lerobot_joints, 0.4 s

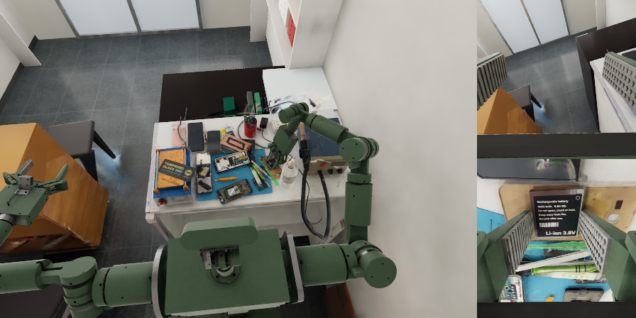R joints -142 -86 133 -64 -19 -73 -80, 523 -240 22, -11 27 -96, -93 -37 0, 46. L joints -138 1 58 -128 83 -99 159, 340 511 444, 94 1 -35, -10 -95 -29, 85. Camera -123 -32 1125, 53 -4 -85, -9 -100 -1
{"right_j1.pos": -142.4, "right_j2.pos": -85.5, "right_j3.pos": 132.8, "right_j4.pos": -64.1, "right_j5.pos": -19.0, "right_j6.pos": -73.1, "right_j7.pos": -79.8, "right_grip.pos": 54, "left_j1.pos": -137.6, "left_j2.pos": 0.6, "left_j3.pos": 57.6, "left_j4.pos": -128.4, "left_j5.pos": 83.2, "left_j6.pos": -98.7, "left_j7.pos": 158.6, "left_grip.pos": 100}

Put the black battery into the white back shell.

{"right_j1.pos": -141.0, "right_j2.pos": -84.8, "right_j3.pos": 133.1, "right_j4.pos": -64.8, "right_j5.pos": -18.1, "right_j6.pos": -73.0, "right_j7.pos": -78.6, "right_grip.pos": 45, "left_j1.pos": -137.6, "left_j2.pos": 0.6, "left_j3.pos": 57.6, "left_j4.pos": -128.4, "left_j5.pos": 83.2, "left_j6.pos": -98.7, "left_j7.pos": 158.6, "left_grip.pos": 100}
